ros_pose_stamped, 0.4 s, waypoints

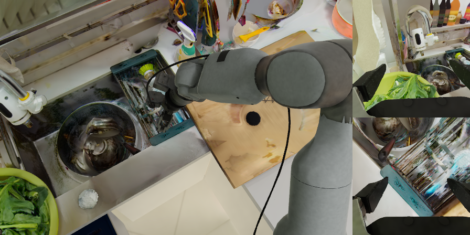R 528 -183 63, 23 20 -95, 72 -69 4, 98. L 416 322 319, 92 -27 -29, -28 -96 2, 100. Camera 143 -12 971, 36 -21 -91, -51 -86 0
right_pose: {position: {x: 0.5284, y: -0.1826, z: 0.0630}, orientation: {x: -0.907, y: -0.392, z: -0.147, w: 0.044}}
right_gripper: {position: 0.0983}
left_pose: {position: {x: 0.4157, y: 0.3222, z: 0.3192}, orientation: {x: 0.795, y: -0.108, z: 0.590, w: 0.092}}
left_gripper: {position: 0.1004}

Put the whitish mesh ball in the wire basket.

right_pose: {position: {x: 0.4652, y: 0.0229, z: 0.0560}, orientation: {x: -0.802, y: -0.558, z: -0.174, w: 0.122}}
right_gripper: {position: 0.0987}
